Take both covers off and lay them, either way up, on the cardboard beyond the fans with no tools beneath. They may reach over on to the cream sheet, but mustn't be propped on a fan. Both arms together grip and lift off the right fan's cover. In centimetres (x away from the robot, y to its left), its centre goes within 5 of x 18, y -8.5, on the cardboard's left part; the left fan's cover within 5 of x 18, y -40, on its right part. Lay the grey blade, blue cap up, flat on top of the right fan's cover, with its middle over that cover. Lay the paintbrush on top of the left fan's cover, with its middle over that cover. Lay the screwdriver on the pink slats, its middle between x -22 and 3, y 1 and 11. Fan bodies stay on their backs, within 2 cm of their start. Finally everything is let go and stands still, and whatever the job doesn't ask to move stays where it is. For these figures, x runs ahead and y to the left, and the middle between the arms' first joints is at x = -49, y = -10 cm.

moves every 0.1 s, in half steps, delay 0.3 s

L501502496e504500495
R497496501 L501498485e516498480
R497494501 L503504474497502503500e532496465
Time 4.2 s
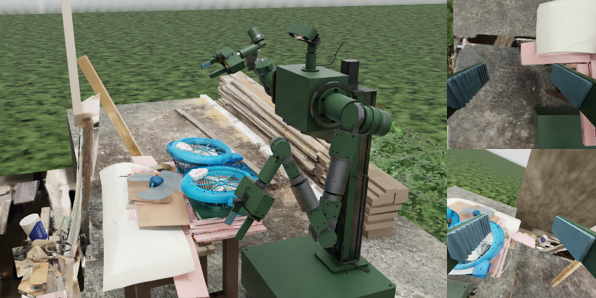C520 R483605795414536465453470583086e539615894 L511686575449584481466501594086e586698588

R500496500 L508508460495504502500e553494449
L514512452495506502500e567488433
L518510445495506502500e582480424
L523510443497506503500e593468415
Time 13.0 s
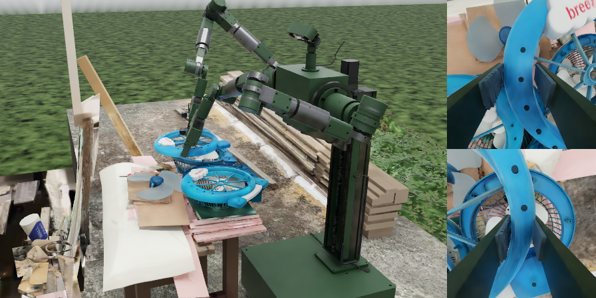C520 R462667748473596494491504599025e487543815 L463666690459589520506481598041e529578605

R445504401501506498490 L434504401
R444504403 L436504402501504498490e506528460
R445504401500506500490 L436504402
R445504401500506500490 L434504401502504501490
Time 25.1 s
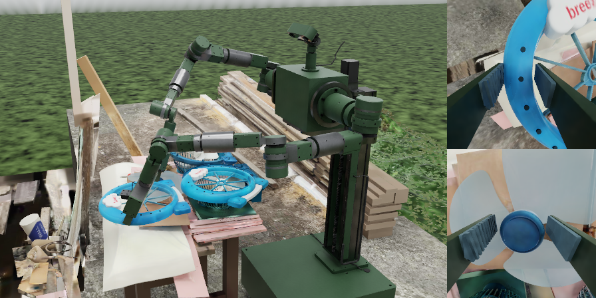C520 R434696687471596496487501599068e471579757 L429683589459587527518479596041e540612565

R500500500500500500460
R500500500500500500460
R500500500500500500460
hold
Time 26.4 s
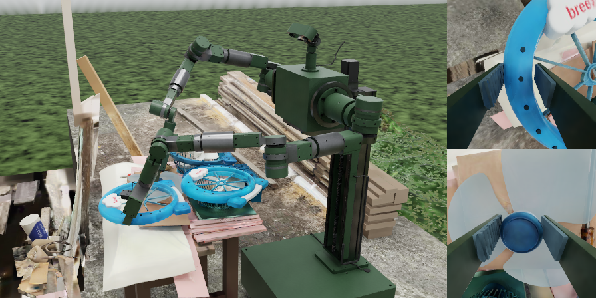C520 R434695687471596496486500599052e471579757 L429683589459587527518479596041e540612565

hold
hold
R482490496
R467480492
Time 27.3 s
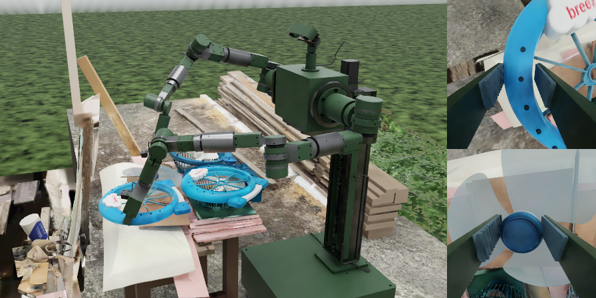C520 R429685686471596496486500599052e471576759 L429683589459587527518479596041e540612565

R486438510 L487524546502502505490
R492468504 L480540576504504508490
R497490501 L473550597504504508490
L477556602504504508490
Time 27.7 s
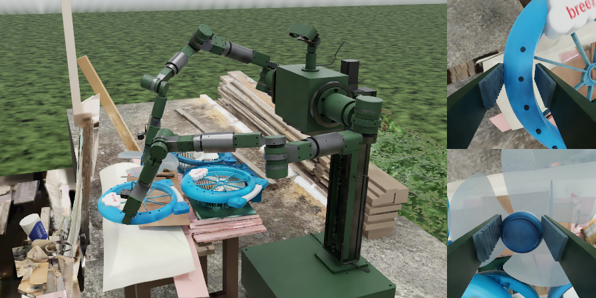C520 R426668688471596496486500599052e473569763 L427685594458586528519479596041e539613566

L482558596504504508490
L493554570
L503546550
L504526525
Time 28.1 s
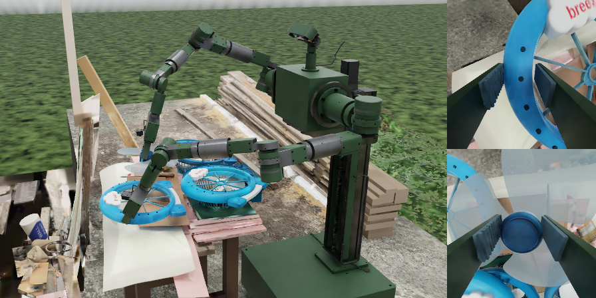C520 R425668689471596496486500599052e473567764 L422696614453583531523477595041e536619572

L500506506
hold
hold
hold
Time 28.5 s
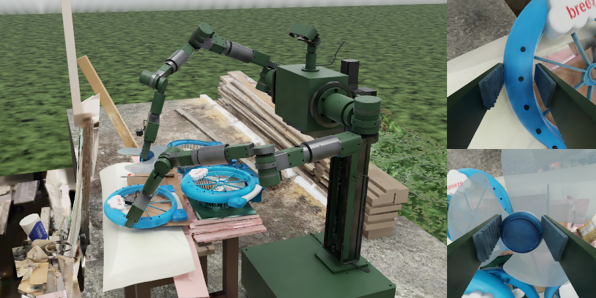C520 R425667689471596496486500599052e473567764 L423702620453583531523477595041e534623575

L500502500
L500504500
L500504500
L500506500
L500506500
L500506500
L500504500
L500504500
L500506500
L500506500
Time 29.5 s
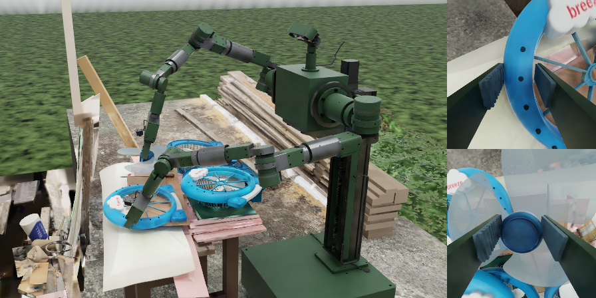C520 R425667689471596496486500599052e473567764 L422703620453583531523477595040e534624576

L500500500
L500500500
hold
hold
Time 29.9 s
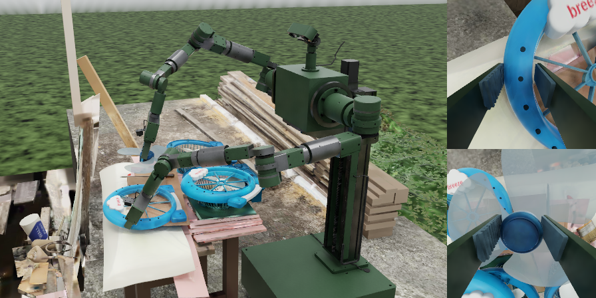C520 R425667689471596496486500599052e473567764 L422703620453582531523477595040e534624576

L500500500500500500523
L500500500500500500523
L500500500500500500518
hold
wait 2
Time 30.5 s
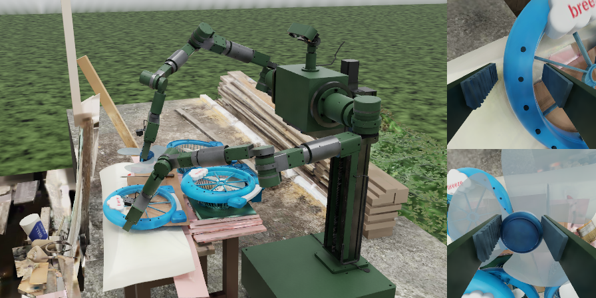C520 R425667689471596496486500599052e473568763 L422704620453582531523477595062e534623575

R500506477502492501490 L509484493
R502510454503484499490 L520466486
R503514422504476500490 L530446477503498499500
R506524404507468498490 L535432470504494495500
R509528388507464498490 L547422466514486486490
R511530385507464498490 L554414463523478479490
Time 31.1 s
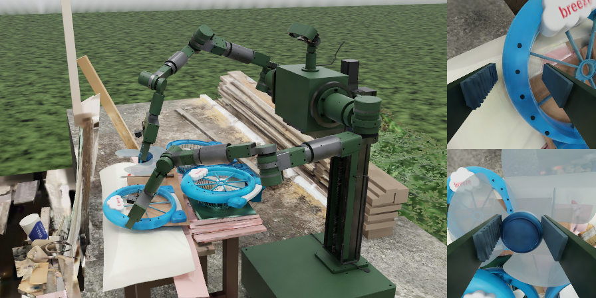C520 R424668680471596495476498597052e475573756 L426698619453582532523476594062e537619570

R511540395507466498490 L558412459528474476486
R511550408504470500490 L559412462529474474488
R509562441503482499490 L554416463529476474487
R511568470503494499490e539576453 L551420466526478476490
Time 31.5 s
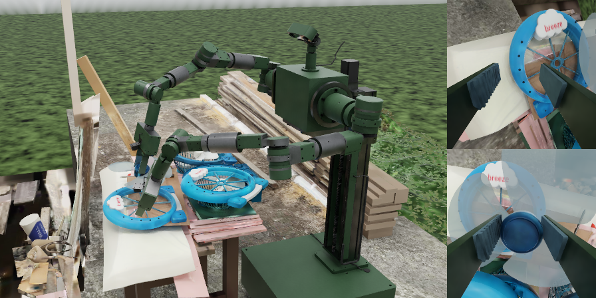C520 R425674657474596492450494587052e481590737 L437681612460583538505460592048e544610560

R506562489 L539438474520482482491
R505554498 L528454481515486488493
R502528501e497514503 L516476491507494494500
R500508500 L504494495e503486499
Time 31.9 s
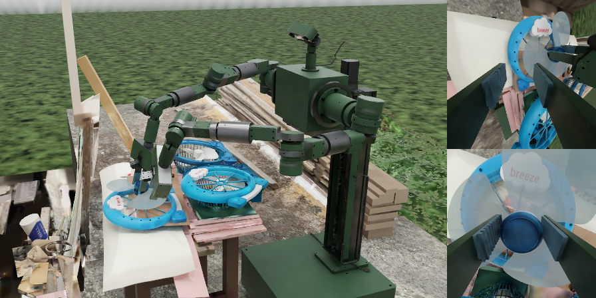C520 R426687650475597492444492582052e489606724 L448665605468582548482445582034e551605553

hold
hold
hold
hold
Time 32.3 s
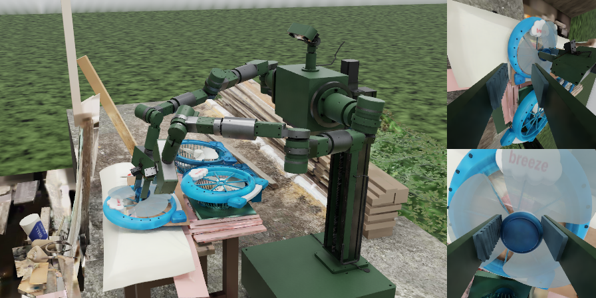C520 R427690649475597492444493582052e490609723 L450663603469581549478443579032e553602551

R500502500
R500506500
R500506500
R500506500
R500506500
R500508500
R500508500
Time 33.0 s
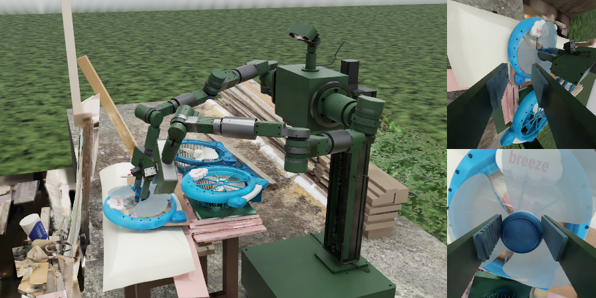C520 R427691649475597492444493582052e490610723 L450662603469581549478443579032e553602551

R500500500
R500500500
R502502501
R502498501
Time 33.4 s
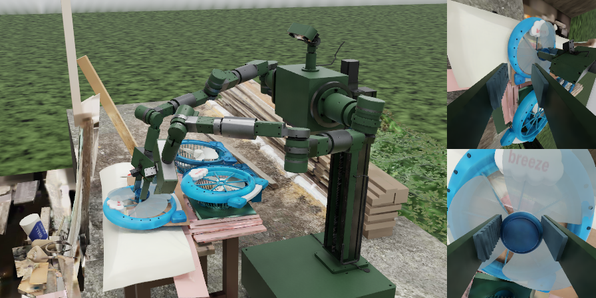C520 R426691649475597492444493582052e490610723 L450662603469581549478443579032e553602551

R499496502
hold
hold
hold
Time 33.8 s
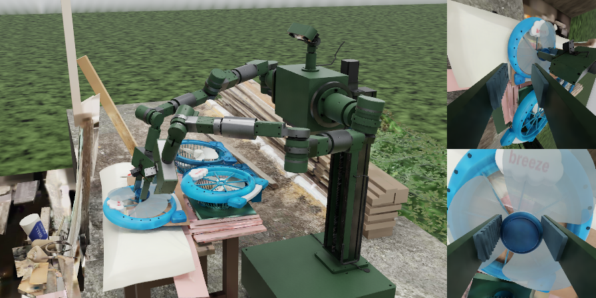C520 R426691649474596492444492582052e490609723 L450662603469581550478443579032e553602551

hold
R500500500500500500515
R500500500500500500515
R500500500500500500512
hold
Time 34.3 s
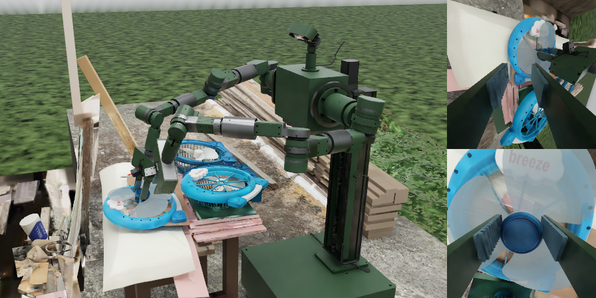C520 R426691649475596492444492582053e490609723 L450662603469581550478443579032e553602551

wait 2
R504476501
R509452503
R513446541503506491500
R516452576506514483500
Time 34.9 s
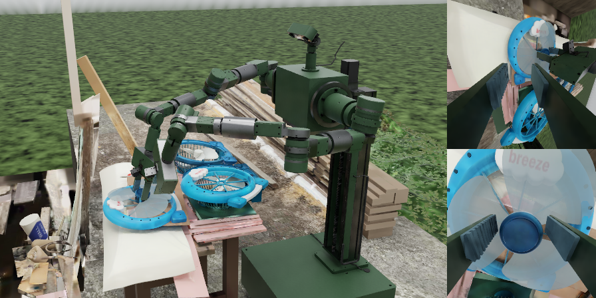C520 R428691649475597492443492582067e488606725 L450662603469581550478443579032e553602551

R515480604509518476491
R516502617509520471491
R519514622509522469491
R516514623511522470494
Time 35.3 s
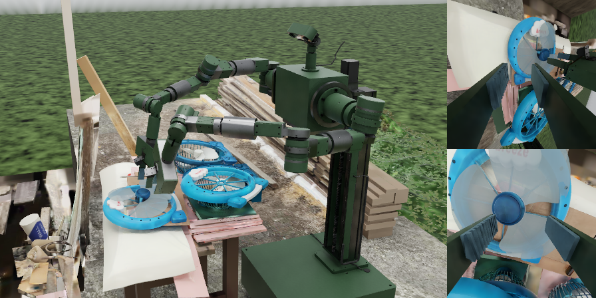C520 R431682660484599497448494585064e481597734 L450662603469581550478443579032e553602551

R518514620509522469492
R519514620509522469493
R518514618510522472492
R518514613510522472494
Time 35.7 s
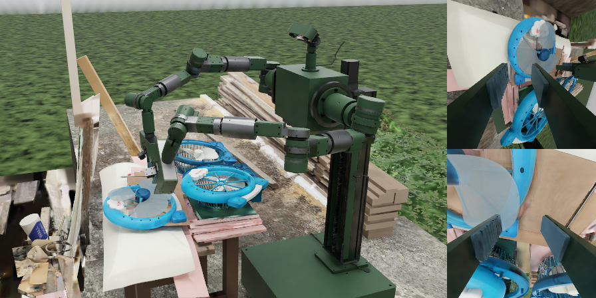C520 R435685685506600505460497592053e470594751 L450662603469581550478443579032e553602551

R514510590508516477494
R510508565506512483500
R505504532501506492500
R501502509
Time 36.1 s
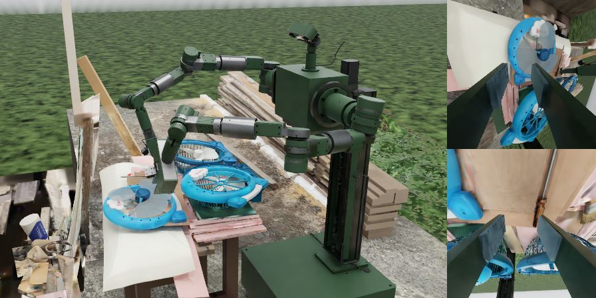C520 R439687708527596510474498597044e463594767 L450662603469581550478443579032e553602551

hold
hold
hold
R507514505
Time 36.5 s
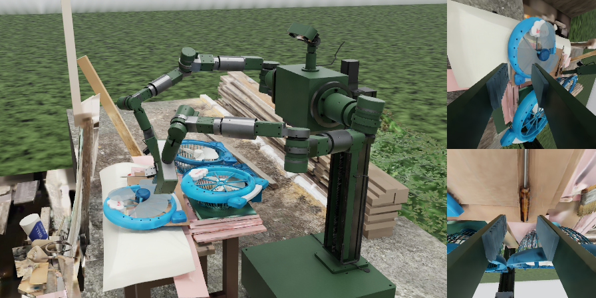C520 R440688715533594510477497597041e461596772 L450662603469581550478443579032e553602551

R515530510502502501500
R517538511
R518542509
R514538507
R512534507
